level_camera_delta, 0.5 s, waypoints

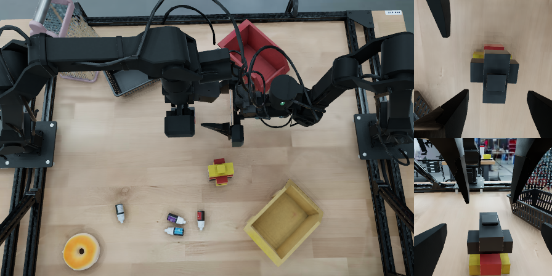R -8 699 257, -100 9 -1, -1 1 100, 80. L -65 682 256, -1 100 -1, 4 -1 -100, 48. Camera 802, -1 97 25, 100 1 0

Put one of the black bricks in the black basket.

R458542498500499501493 L500528500500500500492
